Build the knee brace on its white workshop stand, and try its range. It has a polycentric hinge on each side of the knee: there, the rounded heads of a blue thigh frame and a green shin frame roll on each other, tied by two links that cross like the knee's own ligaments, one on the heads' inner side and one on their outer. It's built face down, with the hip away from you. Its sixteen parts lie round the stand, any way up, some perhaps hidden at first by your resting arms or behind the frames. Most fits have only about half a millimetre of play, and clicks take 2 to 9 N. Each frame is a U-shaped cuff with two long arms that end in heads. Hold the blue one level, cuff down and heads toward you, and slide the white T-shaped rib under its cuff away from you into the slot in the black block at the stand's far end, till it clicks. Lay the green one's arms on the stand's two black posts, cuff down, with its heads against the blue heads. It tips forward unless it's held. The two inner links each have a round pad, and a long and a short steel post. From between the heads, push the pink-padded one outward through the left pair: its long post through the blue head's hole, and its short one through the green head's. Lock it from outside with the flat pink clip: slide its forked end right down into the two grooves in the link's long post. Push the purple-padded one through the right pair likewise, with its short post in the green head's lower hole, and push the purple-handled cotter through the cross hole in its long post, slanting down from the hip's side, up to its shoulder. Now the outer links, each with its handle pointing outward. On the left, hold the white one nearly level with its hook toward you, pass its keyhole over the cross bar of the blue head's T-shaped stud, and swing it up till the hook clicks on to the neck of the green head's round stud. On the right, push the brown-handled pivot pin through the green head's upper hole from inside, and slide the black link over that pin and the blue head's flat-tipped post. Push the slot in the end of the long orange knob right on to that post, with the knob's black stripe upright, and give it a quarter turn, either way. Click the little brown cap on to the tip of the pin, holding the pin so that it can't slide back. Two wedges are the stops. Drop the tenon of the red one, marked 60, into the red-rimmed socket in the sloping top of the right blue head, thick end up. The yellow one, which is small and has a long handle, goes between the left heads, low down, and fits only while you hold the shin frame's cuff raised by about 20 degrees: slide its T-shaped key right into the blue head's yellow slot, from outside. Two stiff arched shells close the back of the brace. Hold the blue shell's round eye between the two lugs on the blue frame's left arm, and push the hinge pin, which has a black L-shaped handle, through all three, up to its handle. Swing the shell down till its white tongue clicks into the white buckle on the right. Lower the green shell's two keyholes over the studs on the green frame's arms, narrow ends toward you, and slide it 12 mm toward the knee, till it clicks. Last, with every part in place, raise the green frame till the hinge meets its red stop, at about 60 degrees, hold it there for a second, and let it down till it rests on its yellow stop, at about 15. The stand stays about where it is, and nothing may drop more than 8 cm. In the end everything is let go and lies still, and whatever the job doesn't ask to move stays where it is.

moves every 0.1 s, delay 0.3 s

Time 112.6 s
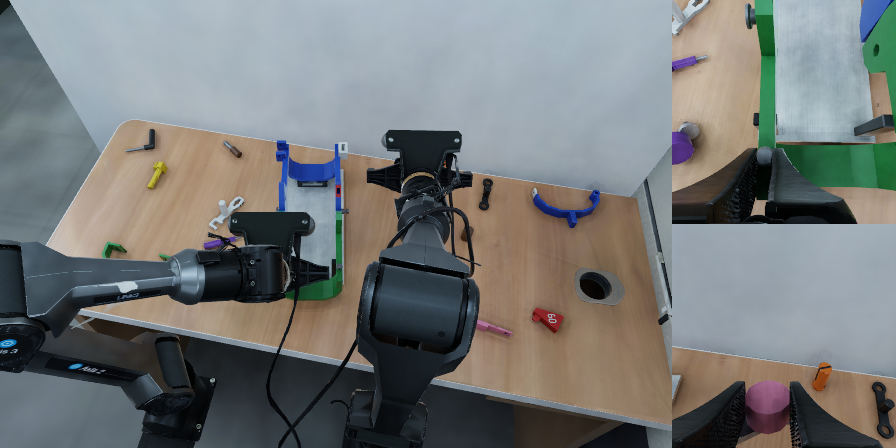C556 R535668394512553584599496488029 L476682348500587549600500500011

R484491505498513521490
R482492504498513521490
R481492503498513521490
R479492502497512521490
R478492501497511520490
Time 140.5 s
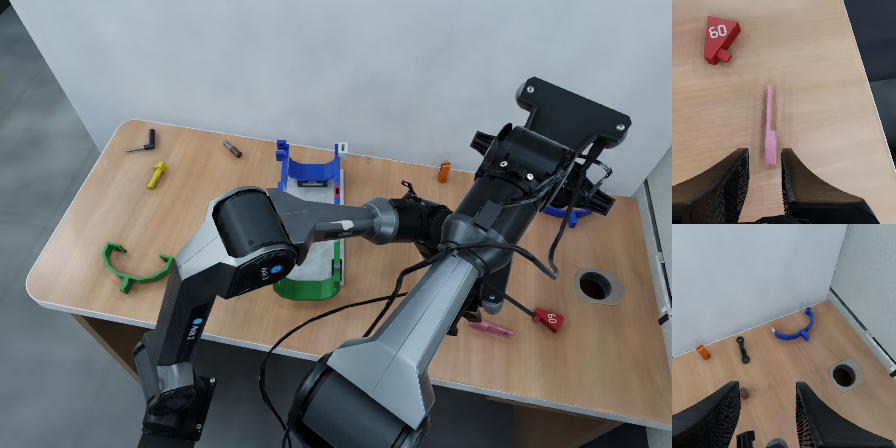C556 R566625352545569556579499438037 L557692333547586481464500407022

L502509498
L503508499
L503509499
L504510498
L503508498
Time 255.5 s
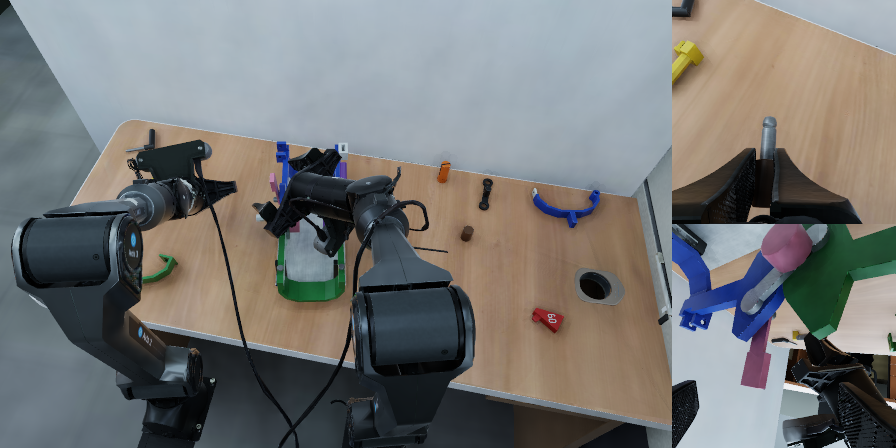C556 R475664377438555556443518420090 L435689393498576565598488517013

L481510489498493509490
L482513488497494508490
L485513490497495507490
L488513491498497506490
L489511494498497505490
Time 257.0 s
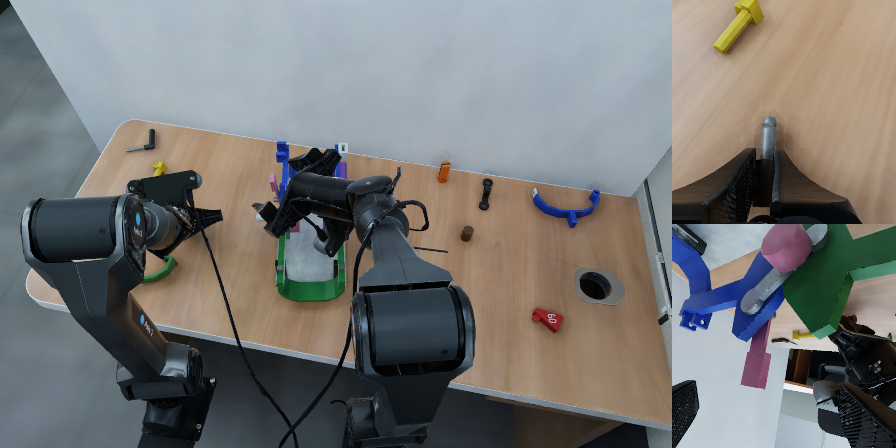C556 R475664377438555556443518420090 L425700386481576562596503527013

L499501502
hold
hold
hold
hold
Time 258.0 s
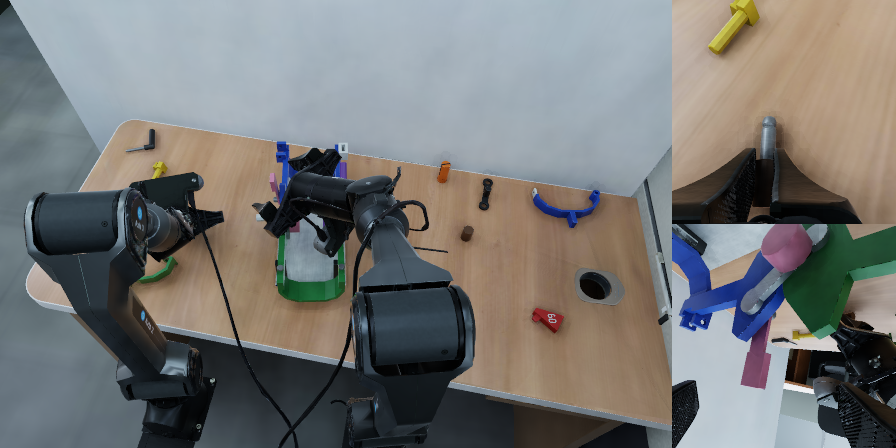C556 R475664377438555556443518420090 L425701387481575564597502526013

L501501499499500500518
L501501500499500500514
hold
L501499501
L501498501
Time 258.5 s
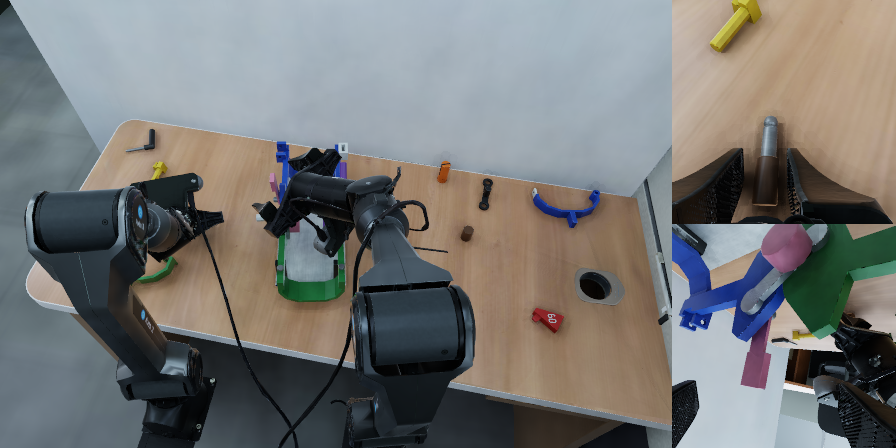C556 R475664377438555556443518420090 L425701387481575563596503527029

L501498501
L501498501
L501498502
L500498502
L500498502
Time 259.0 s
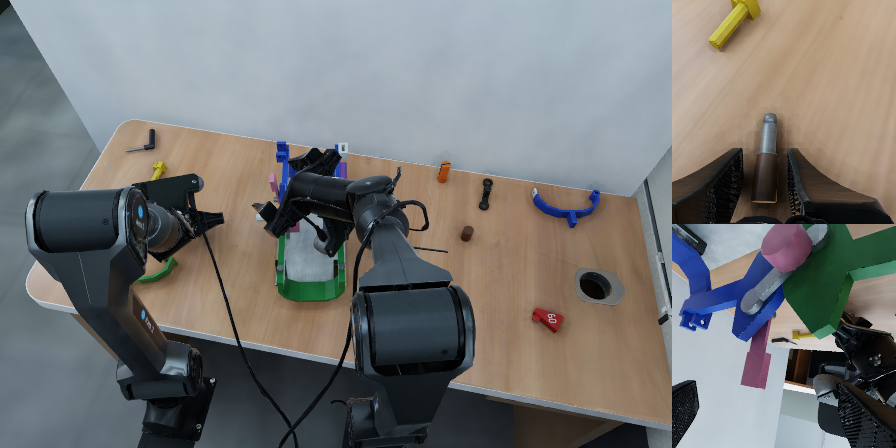C556 R475664377438555556443518420090 L425701386481576562596503526029

L500498501
L500498501
L501495497
L502491494
L503488489
L505488485
L503486483500499497500
L501484484501498494500
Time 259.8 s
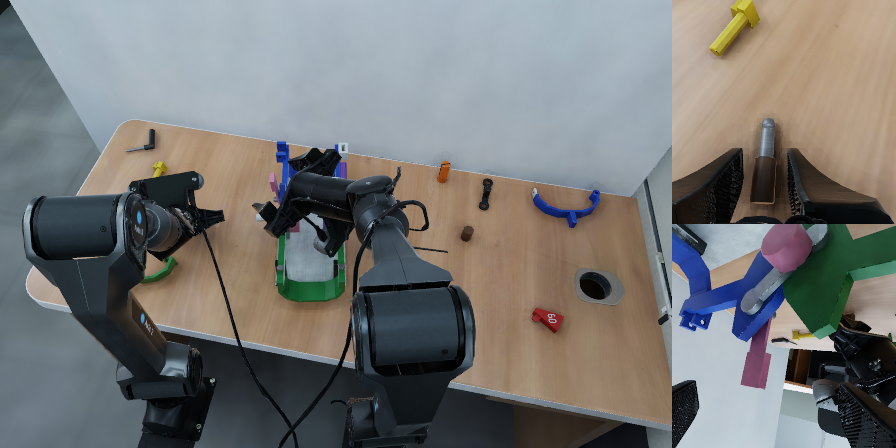C556 R475664377438555556443518420090 L426699386481575563597503526029

L499482484503498492500
L498481484503497491500
L499477481505497490500
L501474479506498490500
L507475481504500488500
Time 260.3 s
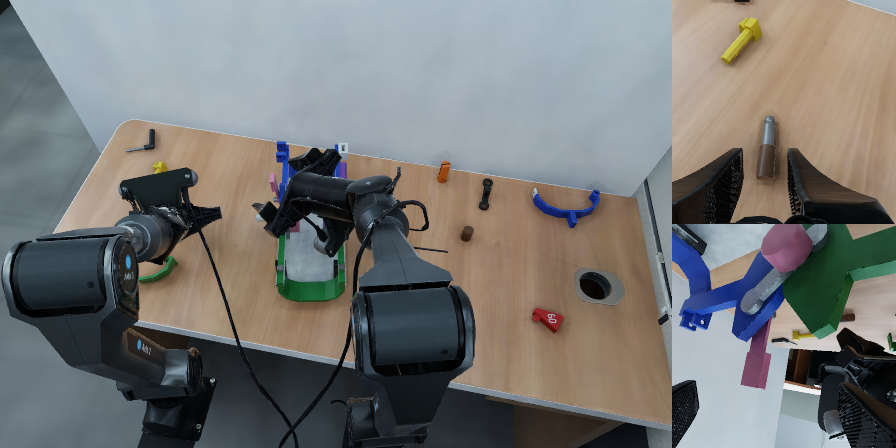C556 R475664377438555556443518420090 L427690381485573567596495527029

L513477484500503487500
L518491495492507489500
L519502506486510492500
L514511510481509495500
L511519509478508496500
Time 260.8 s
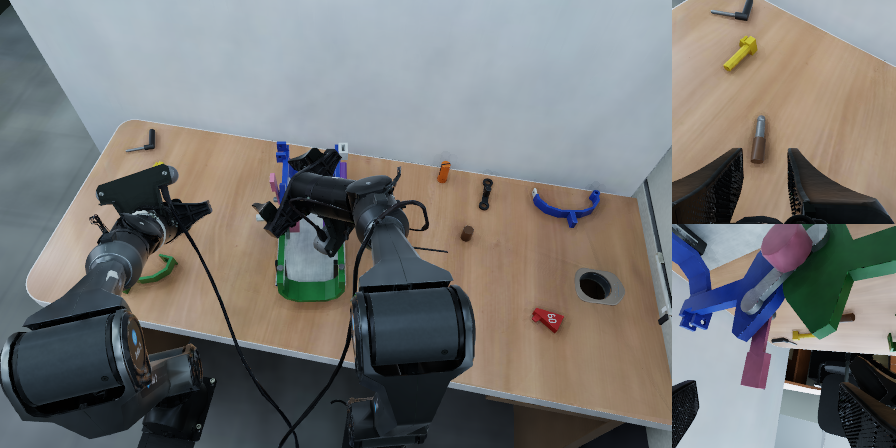C556 R475664377438555556443518420090 L430679376498571570595479524029

L505522505476506499500
L500523503476504501500
L494521501477502504500
L491519499479500505500
L491516498483499505500
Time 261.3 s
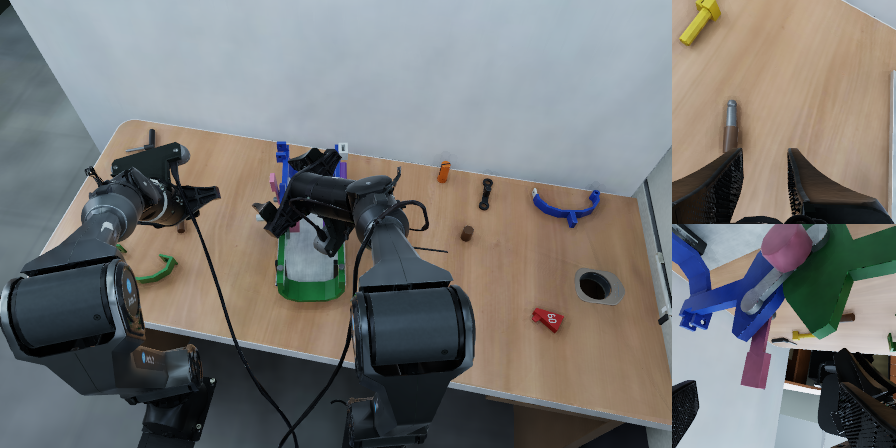C556 R475664377438555556443518420090 L434683380508586551596480519029

L491513498486499504500
L491511498489499504500
L491510498490499504500
L491509498491498505500
L491509498491498505500
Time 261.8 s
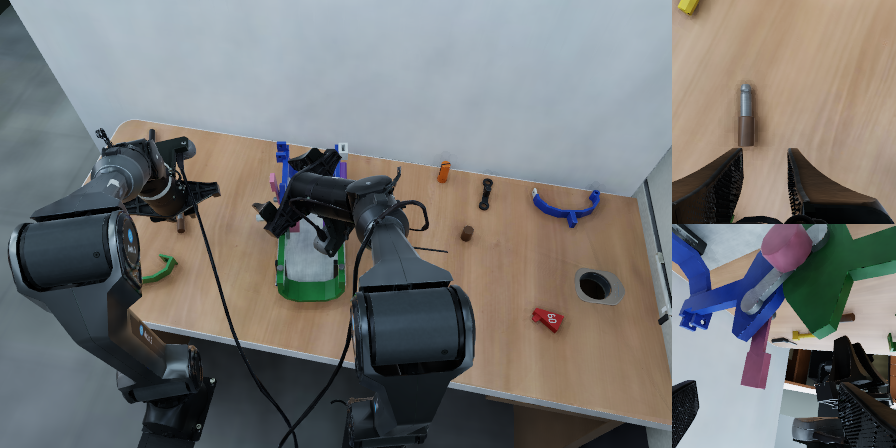C556 R475664377438555556443518420090 L431689381502596528597491522029

L493508498492498504500
L495506498495499502500
L498505498497499501500
L499504498
L499504498
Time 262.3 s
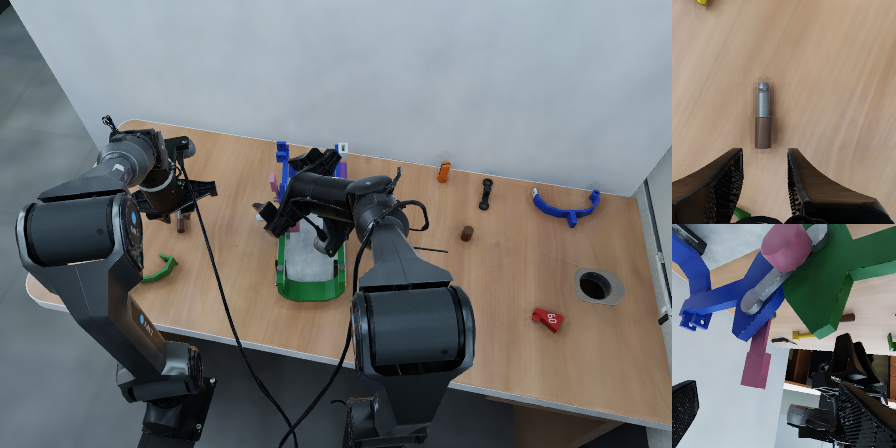C556 R475664377438555556443518420090 L428690382496598520597499524029

L499504498
L499503498
L499502499
hold
hold
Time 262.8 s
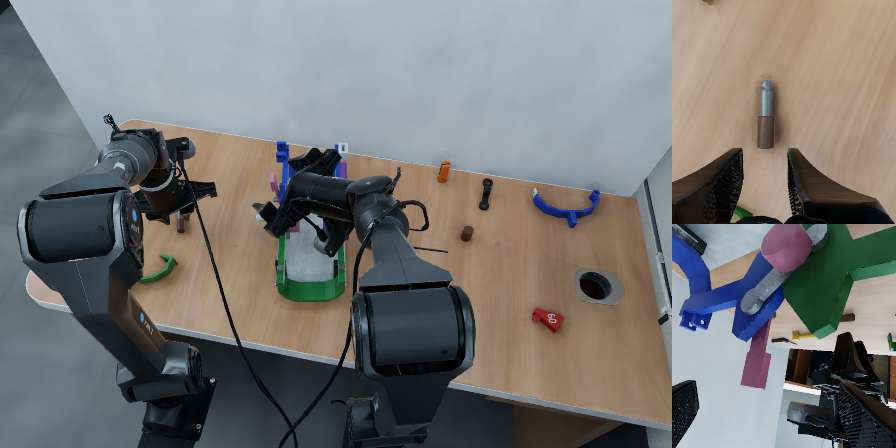C556 R475664377438555556443518420090 L428691381496598519597499524029

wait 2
L498507501500501500500
L495513502
L495512502
L496513503
L497513503
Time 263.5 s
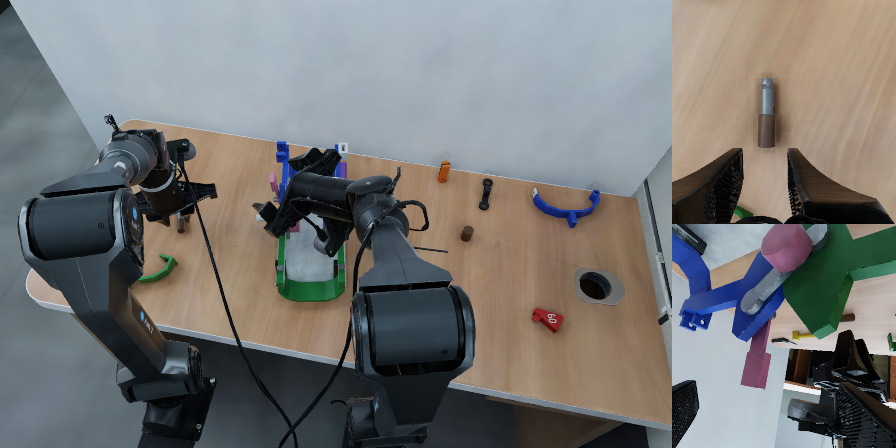C556 R475664377438555556443518420090 L427692381496598518597500524029

L498514503501501500500
L498510503
L498509502
L498508502
L498510502
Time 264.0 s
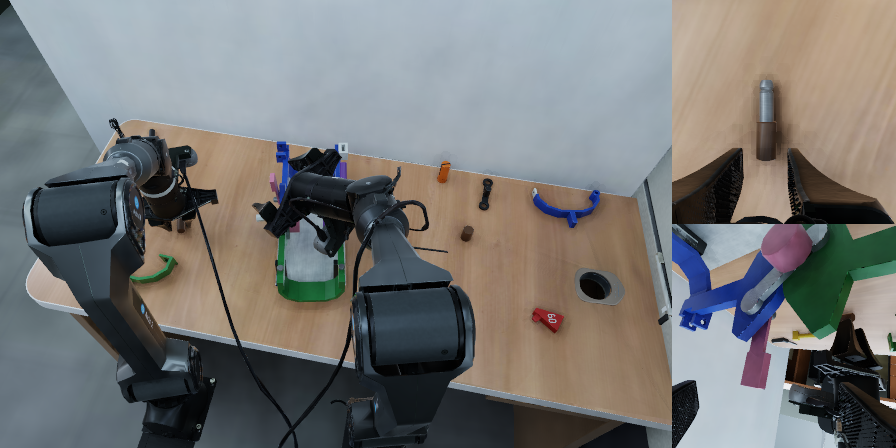C556 R475664377438555556443518420090 L427697382496599517597500524029

L498510503
L498510503
L498507502
L498504501
L498502500
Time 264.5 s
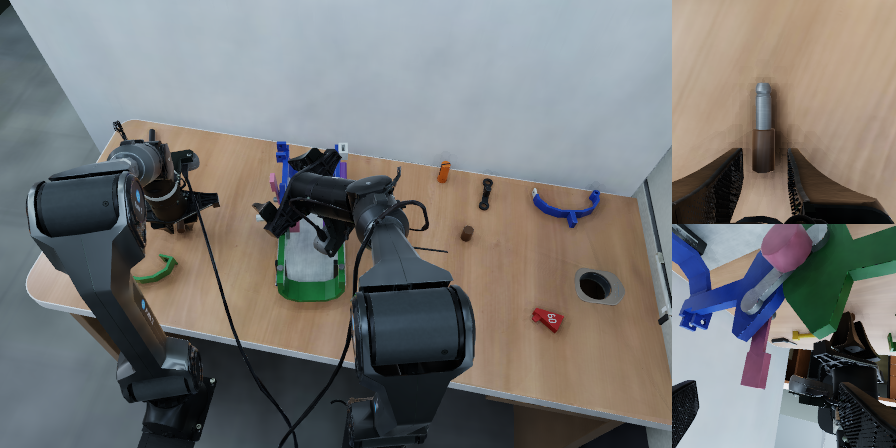C556 R475664377438555556443518420090 L427701383496599517597500523029

L498501500
L498501500
L498501500
L498501501
hold
hold
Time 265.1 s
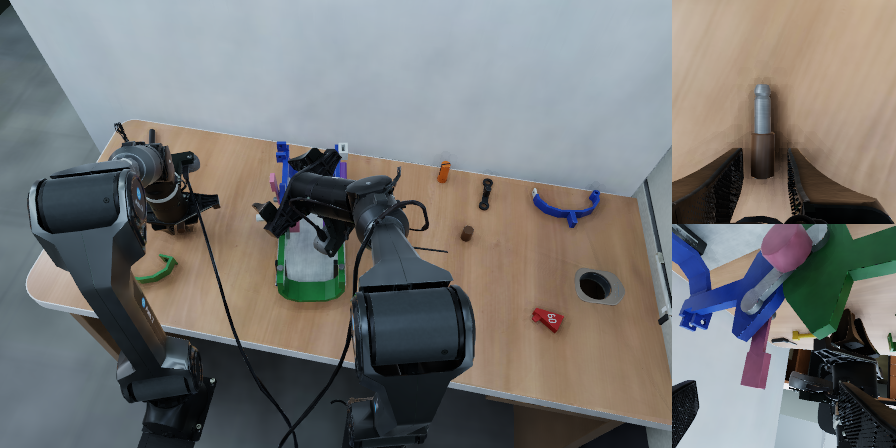C556 R475664377438555556443518420090 L427702383496598517597499523029

hold
hold
hold
L500500499500500500471
L500500500500500500471
L500500500500500500484
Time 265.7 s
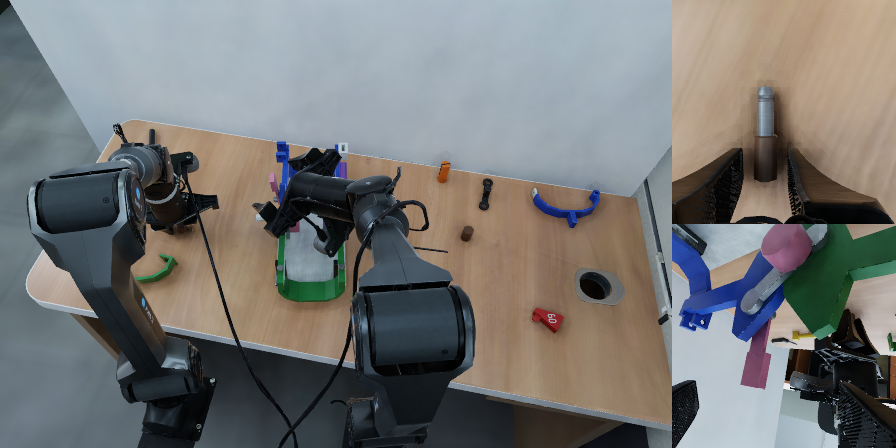C556 R475664377438555556443518420090 L426702383496598518597500523029

L500500500500500500488
L500500500500500500488
L500500500500500500488
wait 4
R513501496502499492460 L500486500
R526501492504497485460 L499472500
R538502490505497479460 L493460498505498501490
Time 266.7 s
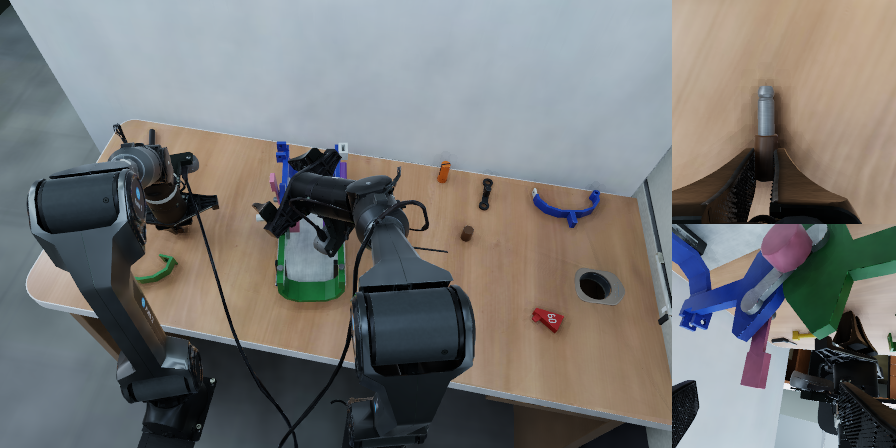C556 R475664377438555556443518420090 L426702383496598518597500523013

R543502489505498477472 L488453497510497502490
R531502492503499484484 L489465497510497502490
R532501492503499484495 L489467494510496502490
R536502491503499482500 L488466490511496502490
R529501492502500485500 L491472492509497502490
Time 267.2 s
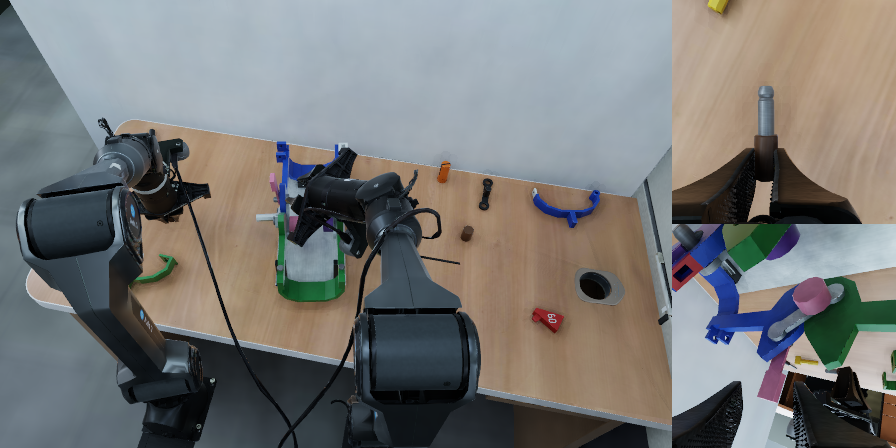C556 R485664374448564557451533419031 L423691383494597524597500524013

R533502492502500483500 L495482496506498501490
R538502492502501481500 L500492499
R532501494502501485500 L501496499
R535503497502501483500 L501496500
R539505501503501481500 L501495500
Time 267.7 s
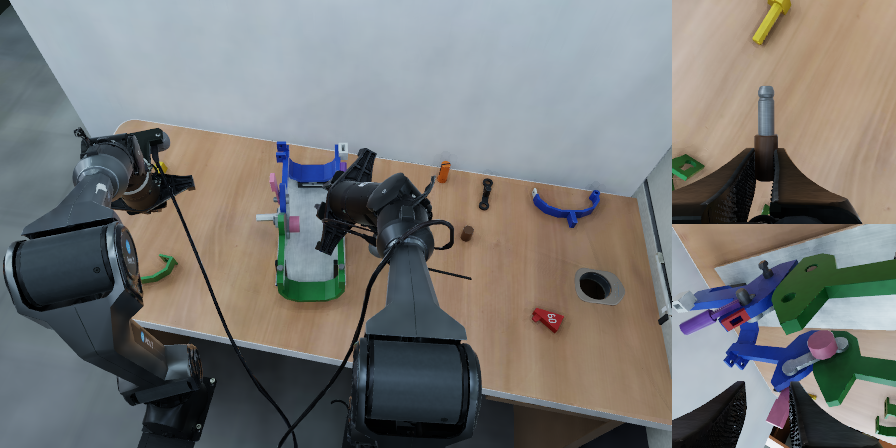C556 R496664371461571559461545420029 L419682381490594534596500528013

R533504502502501485500 L501496501
R537504506504501483500 L501498500
R541505508504500480500
R534504508504500483500
R537506509503499481500
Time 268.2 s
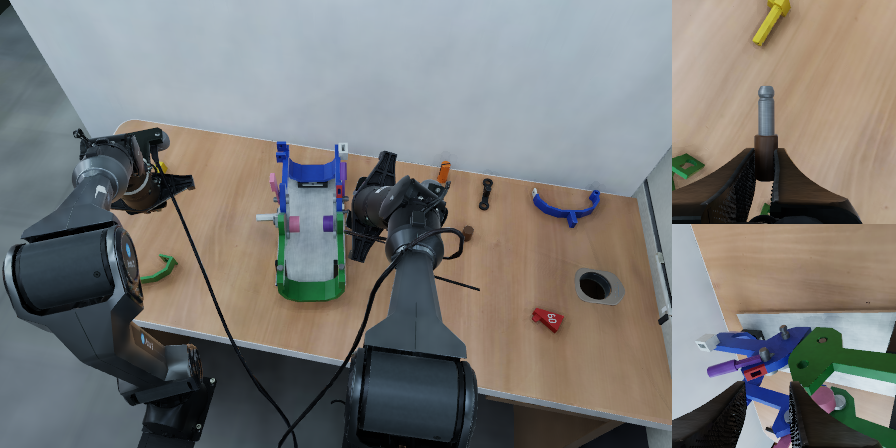C556 R509666369477577559471553420029 L420681381490593535596499528013

R541507510503499480500
R533506508502499483500
R535506510503498482500
R539507511502496480500
R545509513502495476500
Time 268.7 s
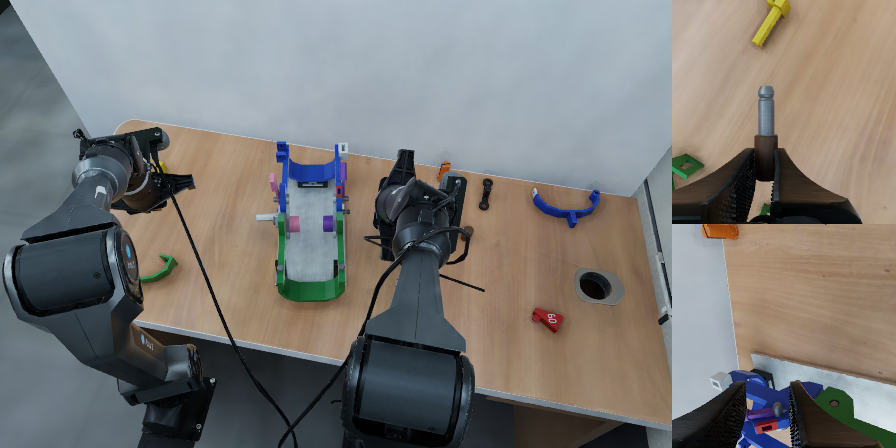C556 R522668372494578562485561422029 L420681381490593535596499528013

R546509514502494474500
R545508514502492474500
R543508514501491474500
R541508513501490475500
R539508513500490475500
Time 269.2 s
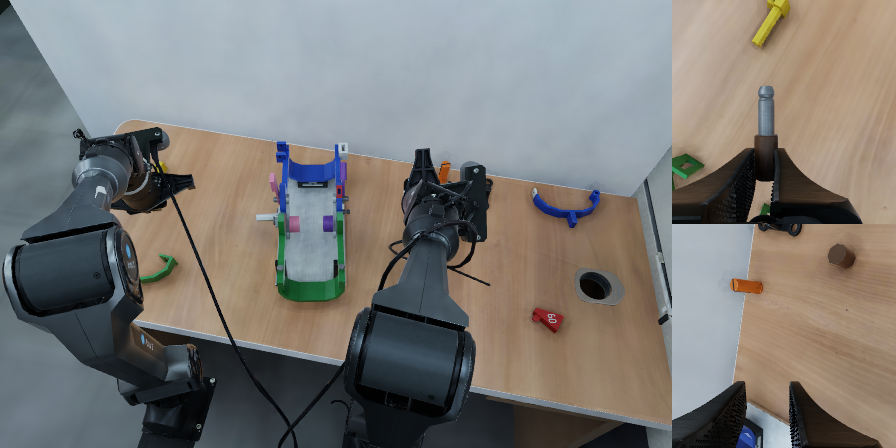C556 R536671376511576564506564423029 L420681381491593535596499528013

R537507513500489475500
R535507512500489475500
R533507512500488476500
R531507512499487476500
R528509511498486477500
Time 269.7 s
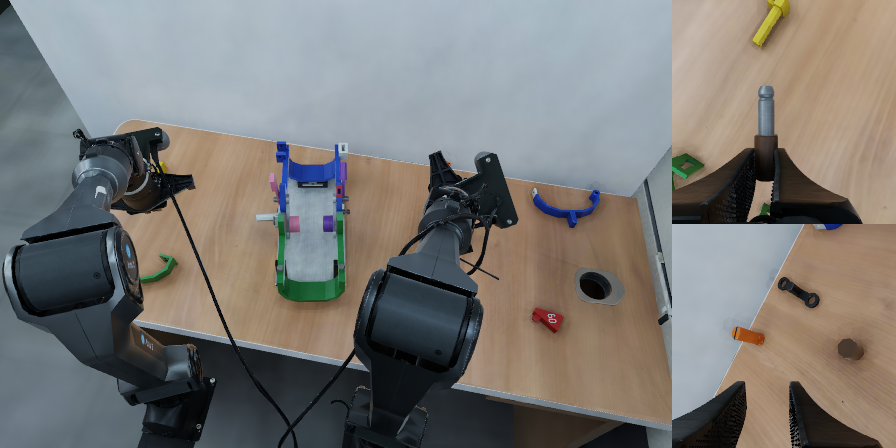C556 R551676380526571566535557425029 L420681381491593535596499528013

R525509510498486477500
R523508511499485477500
R522508511500485478500
R520510510500485480500
R517511509499484479500
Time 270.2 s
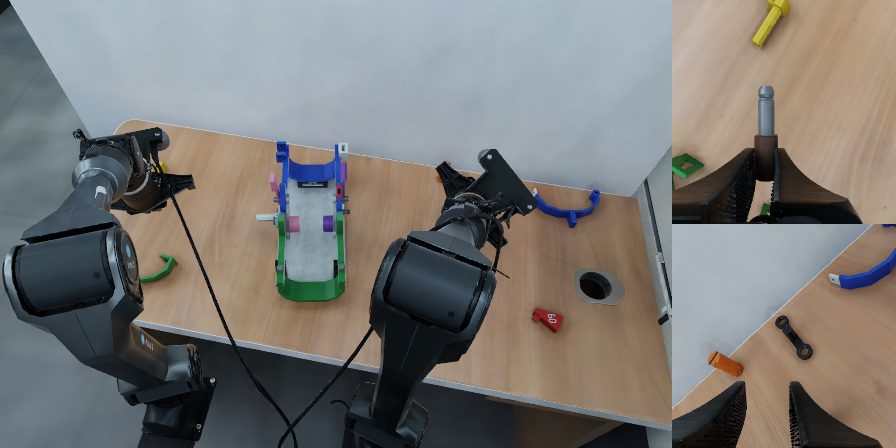C556 R562680384533564569563540433029 L420681381491593535596499528013

R513512508499482480500
R511513508499482480500
R508515508499481481500
R506516508499481482500
R504514511500485486500
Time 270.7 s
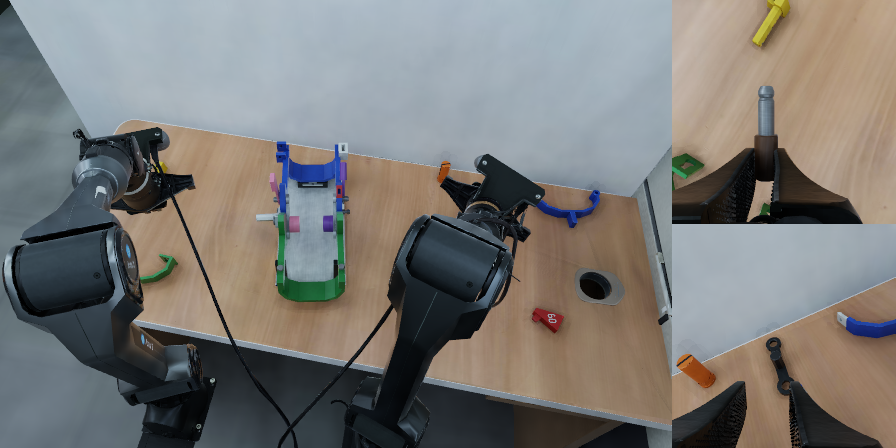C556 R569684388534557575583520448029 L420681381491593535596499528013

R504510512501489491500
R504505513502493494500
R504502512503495495500
R503502510503496496500
R503502510503496496500
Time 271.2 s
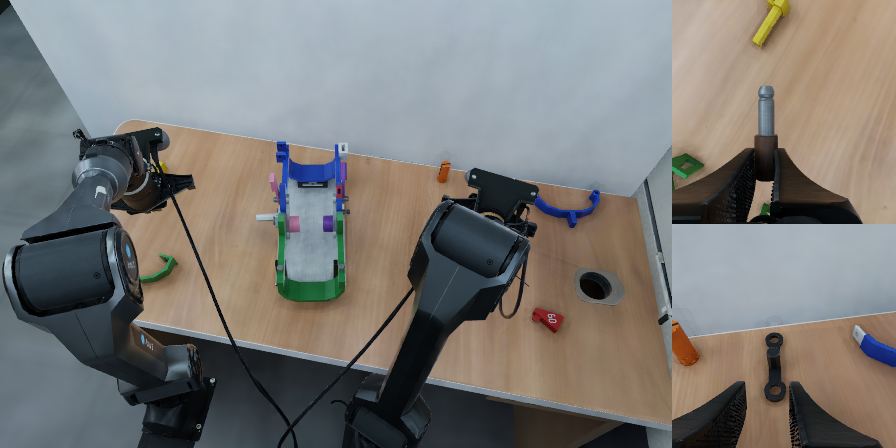C556 R571691391527554580594503465029 L420681381491593535596499528013

R503502510502497497500
R504502510502497497500
R503500507502497497500
R501499505502498498500
R500497503502498498500
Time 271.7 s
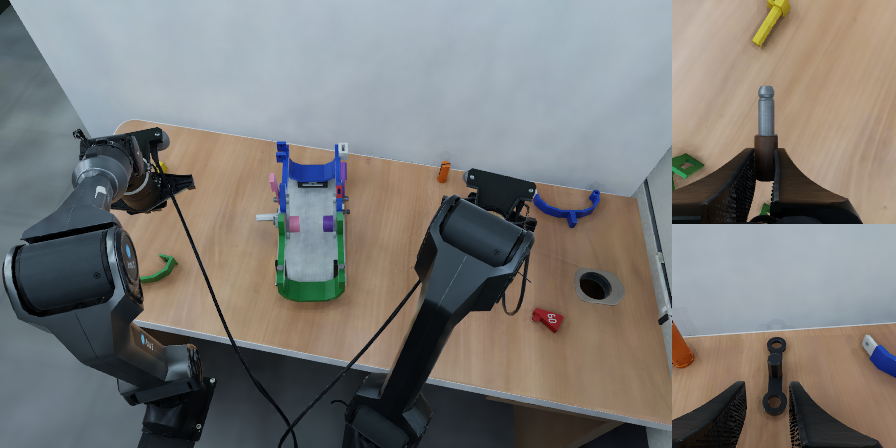C556 R572694395526552581595500469029 L420681381491593535596499528013

R501496503502498498500
R501497503502499498500
R501496503502499498500
R501497502
R501498501
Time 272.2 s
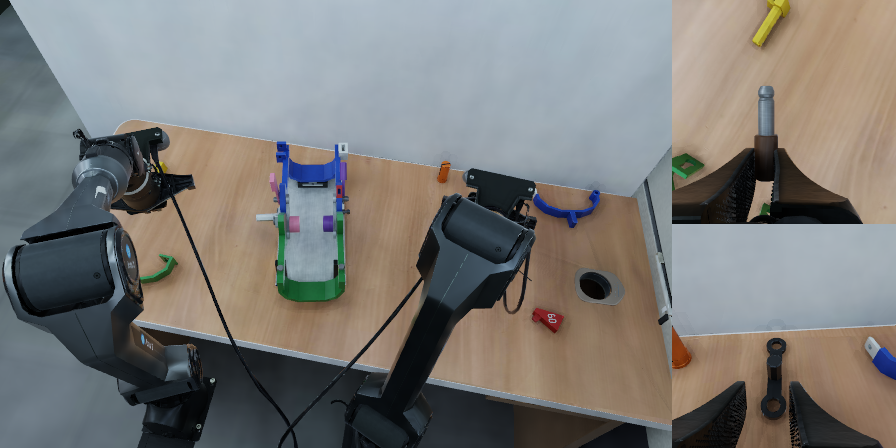C556 R572694395525552582596499471029 L420681381491593535596499528013

hold
hold
hold
hold
R504504505
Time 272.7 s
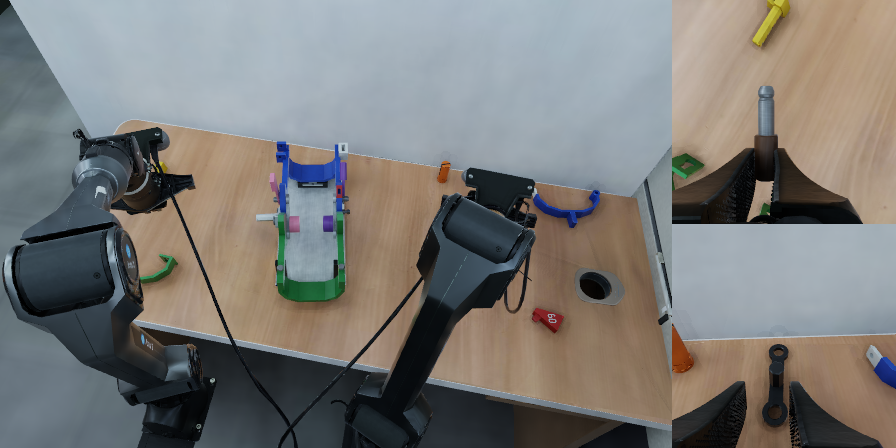C556 R572694396525550583596498472029 L420681381491593535596499528013

R507507511500501501500
R505506509
R504505509
R502506509
R502507511
R500506507
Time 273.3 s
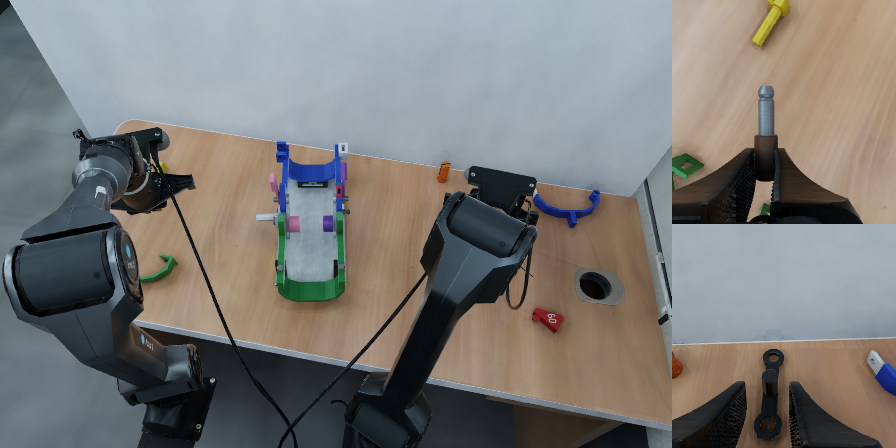C556 R574695399525550583596498472029 L420681381491593535596499528013

R500506506
R499506506
R499506508
R498507508
R498506507
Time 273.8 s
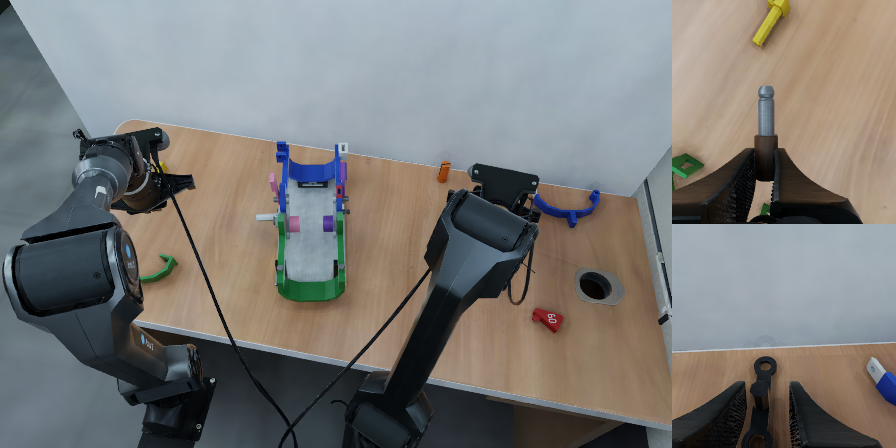C556 R577697402526549583596498471029 L420681381491593535596499528013

R497505504
R497504502
R497504501
R496503500
R496503500
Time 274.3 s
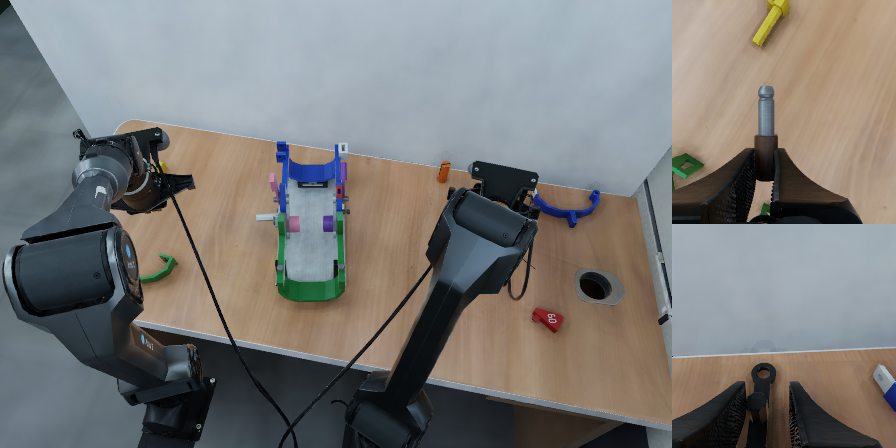C556 R577698404526549583596498471029 L420681381491593535596499528013

R496503500
R497502500
R498501500
hold
hold
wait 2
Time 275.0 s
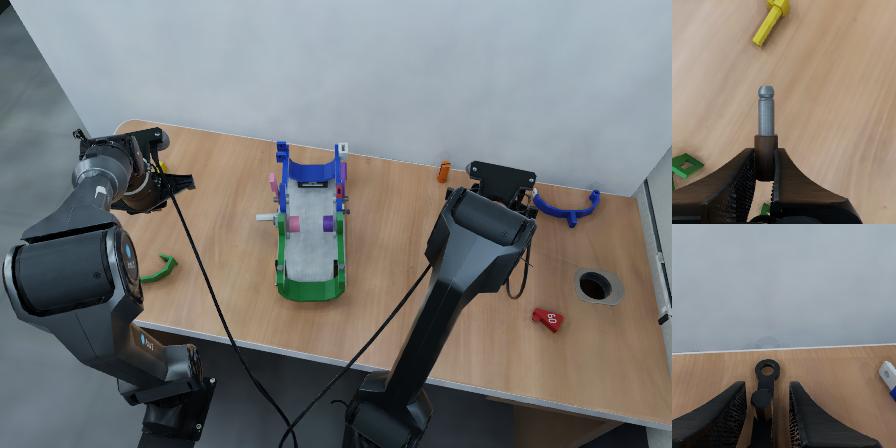C556 R576699404526551582596498471029 L420681381491593535596499528013

R500499500501501499471
R500500500501501499471
R500500500501500499485
R499500499500499500489
R499500499500499500489
R499500500500499500489
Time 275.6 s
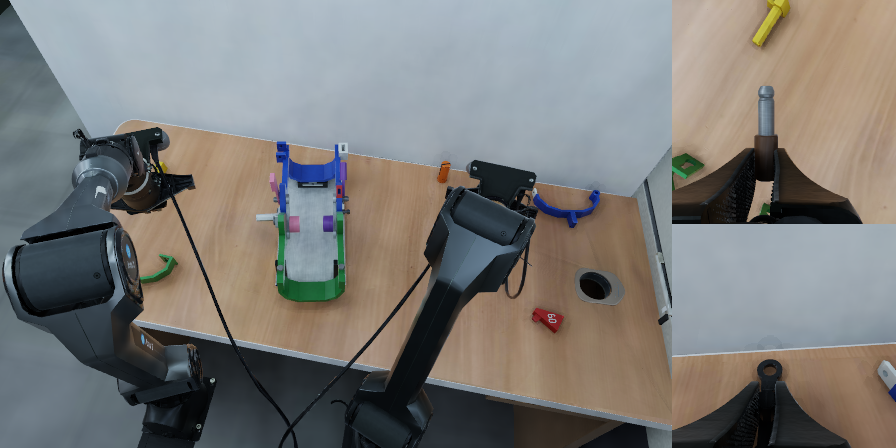C556 R577699404527551582595499469011 L420681381491593535596499528013

hold
hold
hold
hold
hold
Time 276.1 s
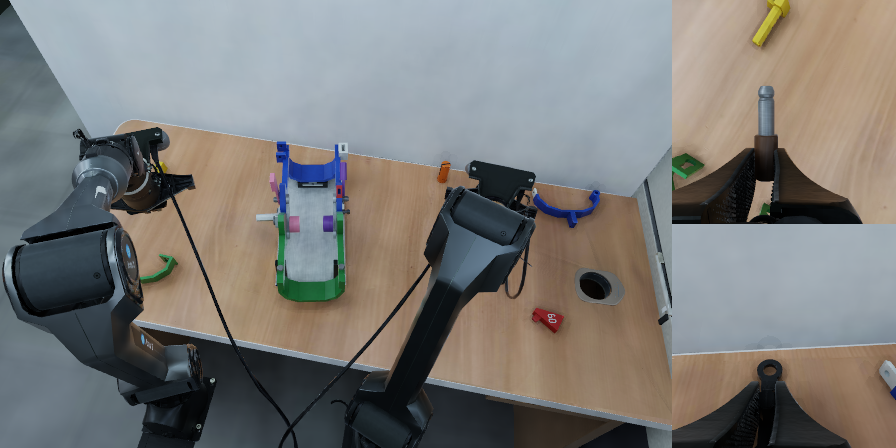C556 R576699404527551582595499470011 L420681381491593535596499528013

hold
R499485498500499498490 L509489506501508502490
R499470495500497496490 L519478512503515504490
R494468490499492491490 L526468515505521506490
R490475485498488487490 L529464516506523507490
R494489486497491489490 L520475510504516505490
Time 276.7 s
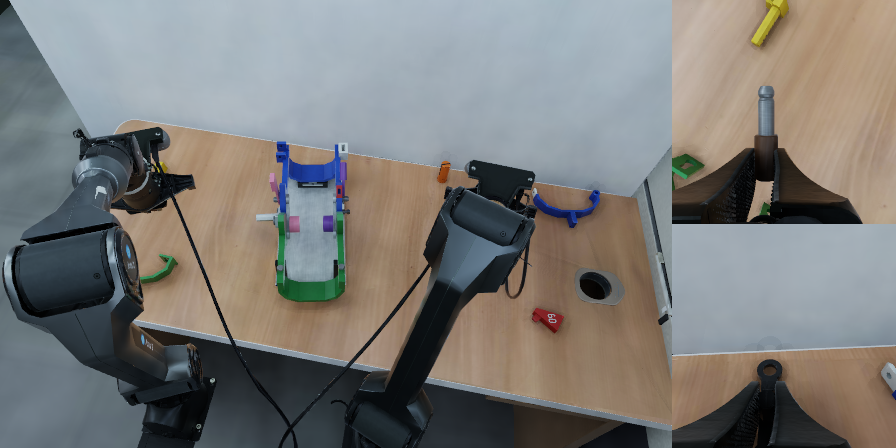C556 R575697404526550583596498472011 L421680381491593536597500525013

R492492486497489488490 L520475508504516505490
R490489485498487486490 L523472508505517506490
R492489488499490489490 L519476507504514505490
R490489487500489488490 L521473506505515506490
R487489485500487486490 L523471505505517506490
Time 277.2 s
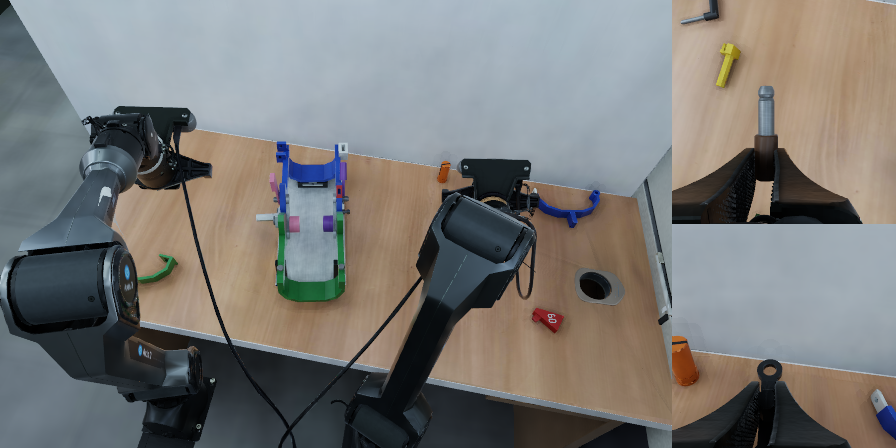C556 R571689400520549585598485486011 L430669386494590543600506501013

R490491487500489488490 L519475504504514505490
R488491486500488488490 L520473502504516506490
R485491484499487487490 L524470501505517507490
R488492486500490489490 L520475501504514506490
R485493485500488488490 L521472499505515506490
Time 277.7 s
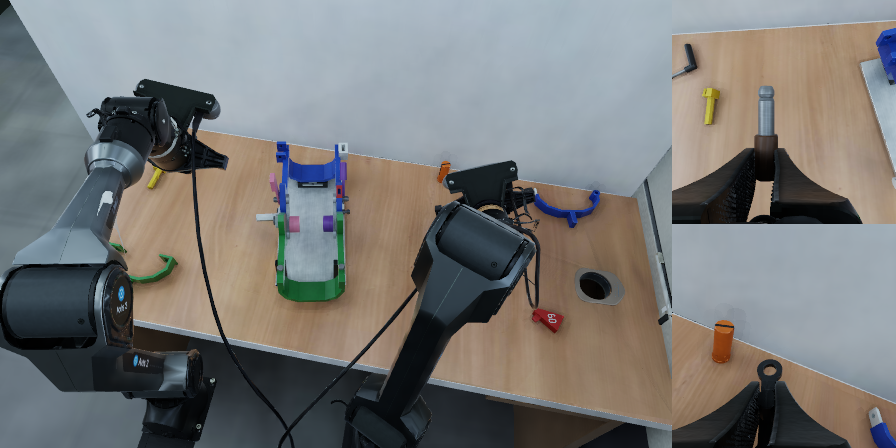C556 R565685395512547588595469504011 L439659388499587550597513480013

R483493482500487488490 L522470498506516506490
R487494485500489490490 L519475498505514505490
R483495483500488489490 L520472496506515506490
R480495481500486488490 L523469494506517507490
R485496484500489490490 L519474494506514506490
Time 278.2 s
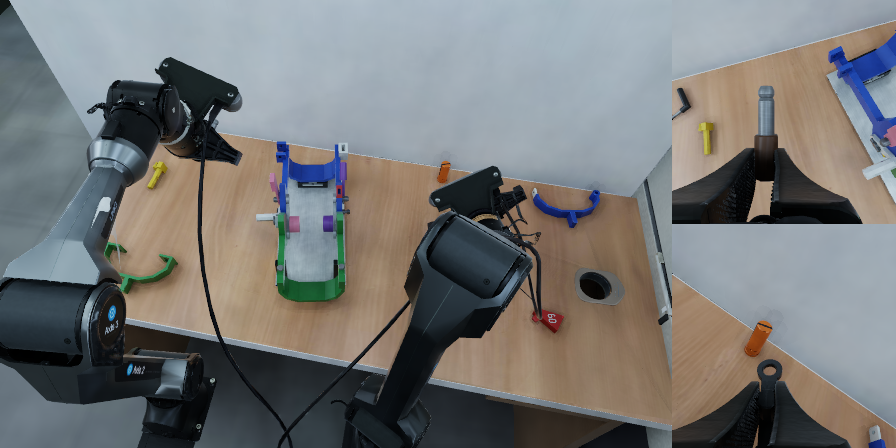C556 R558683389503546589587456520011 L448649387504584555590521462013

R482497482500487489490 L519472493507515506490
R479497479500486488490 L521470491507516506490
R483497482501489490490 L517474492506513505490
R480498480501487490490 L518471489506514505490
R477499478501486490490 L519470487507515506490
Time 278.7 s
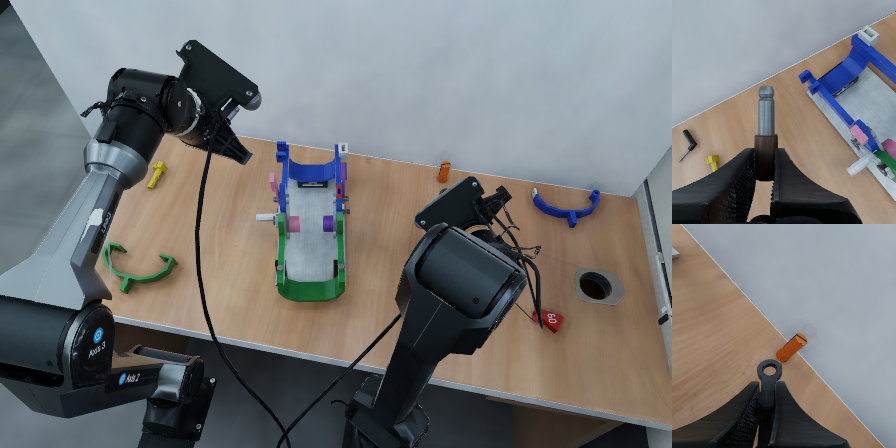C556 R550681383493547588575445536011 L456639385510580559579530446013

R481499481501488491490 L516474489506513505490
R478501479501487490490 L516472486507514506490
R476501476501485490490 L518470484508516506490
R480501480501488492490 L515475486507513505490
R478507479501487492490 L515490492505513506490
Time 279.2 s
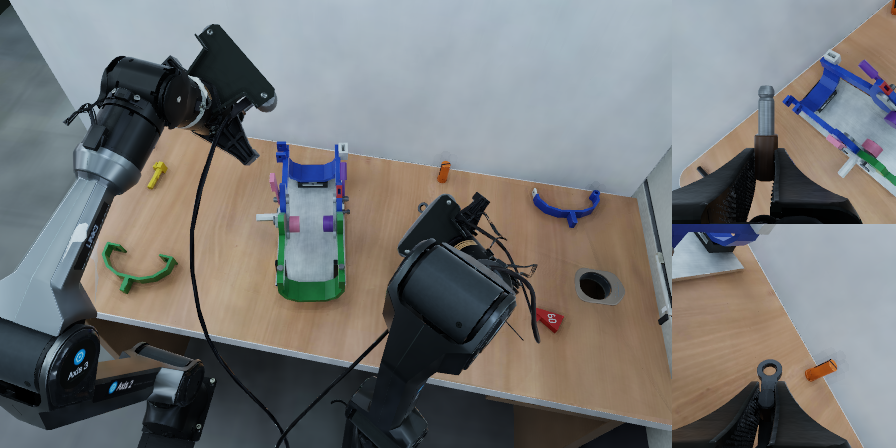C556 R540680375481547586559435548011 L464628380518576563564540435013

R476512478502486492490 L517505497503512507490
R478513480502488493490 L516510499502511507490
R477511480503488493490 L516521503501510506490
R477511480504488494490 L516529508500509506490
R475511479505487494490 L518537510499509506490
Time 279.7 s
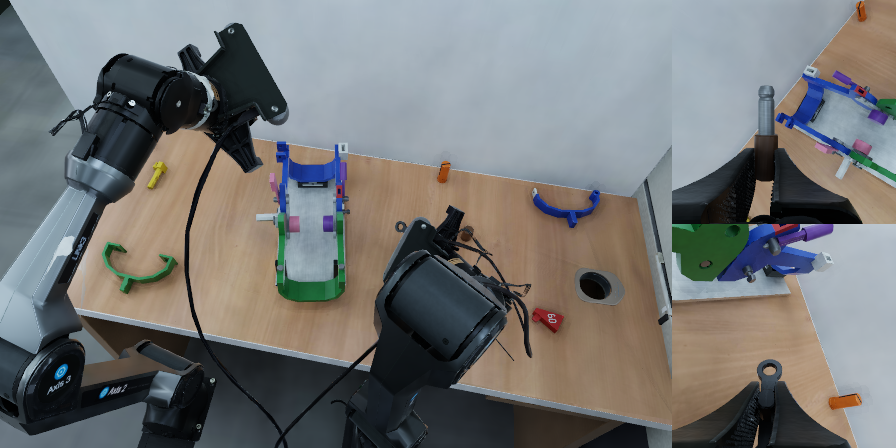C556 R529683366469549582541429558011 L470623375524573564548548427013

R483508486504491496490 L514527509499506505490
R482507485504491497490 L514529507499506505490
R479506483505490497490 L514533506499507505490
R473506479506488497490 L516541505498509506490
R480505485505491498490 L513530505499507505490
